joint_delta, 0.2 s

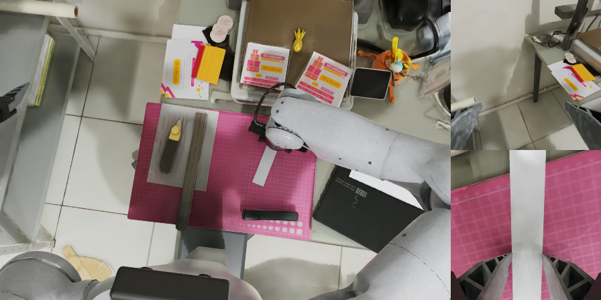R joints -4 -46 -29 -105 163 8 -59, 346 -142 15, 0 0 -100, -27 -96 0, 28. L joints 151 -36 -160 -120 -55 41 -37, 357 396 280, 76 -30 -58, -38 -92 -2, 83. Camera 139 -43 947, 19 2 -98, 12 -99 0

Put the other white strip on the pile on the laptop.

R496502504500499500498487
